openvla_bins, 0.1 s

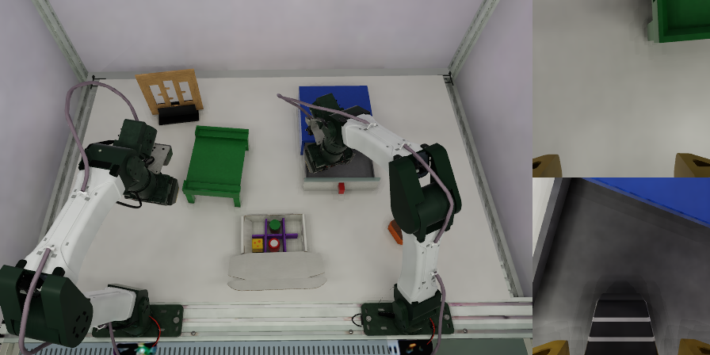R 153 -38 1060, -6 31 95, 94 -30 16, 44. L -246 36 904, 6 26 97, 99 14 -9, 47. Camera 954, -1 -50 -87

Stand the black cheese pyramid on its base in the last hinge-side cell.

128 128 128 128 128 128 121 128 128 128 128 128 128 131
